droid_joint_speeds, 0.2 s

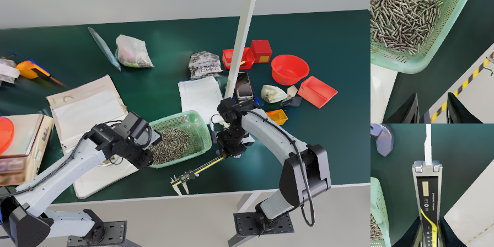R joints 21 89 73 -76 -12 86, 227 -184 128, -12 18 -98, -90 -43 3, 16. L joints -41 78 72 -66 7 1, 204 104 177, 16 -29 -94, -69 -72 11, 29. Camera -134 -27 882, 57 -2 -82, -6 -100 -2

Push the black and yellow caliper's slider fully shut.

[0.42, 0.36, 0.49, -0.11, 0.01, 0.15, 1.00, -0.51, 0.23, 0.27, 0.02, -0.18, -0.14, 0.69]
